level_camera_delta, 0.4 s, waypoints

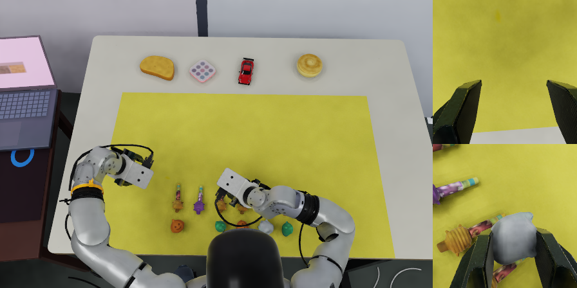R 42 906 304, -44 74 50, 53 -24 81, 30. L -214 883 336, 25 95 20, -44 29 -85, 54. Camera 972, 0 90 43, 100 0 0

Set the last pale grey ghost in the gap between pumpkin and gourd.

R435502426502456496470 L500500500500500500501
